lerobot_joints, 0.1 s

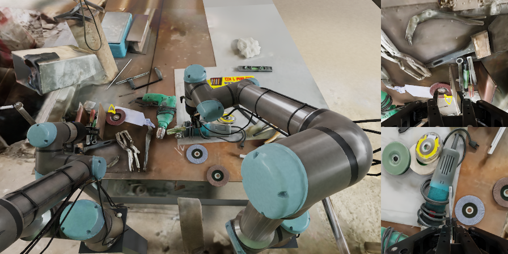R joints 111 -85 115 -120 -90 -82, 400 -38 136, 0 0 -100, -97 -22 0, 5. L joints 84 -106 154 -174 -92 2, 392 413 136, 59 -9 -81, 15 99 0, 39. Camera -160 -17 969, 55 0 -83, -2 -100 -1
{"right_j1.pos": 110.6, "right_j2.pos": -84.9, "right_j3.pos": 115.1, "right_j4.pos": -120.2, "right_j5.pos": -90.0, "right_j6.pos": -82.3, "right_grip.pos": 6, "left_j1.pos": 83.9, "left_j2.pos": -106.3, "left_j3.pos": 154.4, "left_j4.pos": -174.2, "left_j5.pos": -91.8, "left_j6.pos": 1.7, "left_grip.pos": 45}

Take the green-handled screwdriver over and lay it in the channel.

{"right_j1.pos": 110.6, "right_j2.pos": -84.9, "right_j3.pos": 115.1, "right_j4.pos": -120.2, "right_j5.pos": -90.0, "right_j6.pos": -82.3, "right_grip.pos": 0, "left_j1.pos": 73.2, "left_j2.pos": -100.7, "left_j3.pos": 150.4, "left_j4.pos": -175.9, "left_j5.pos": -102.6, "left_j6.pos": 14.6, "left_grip.pos": 44}
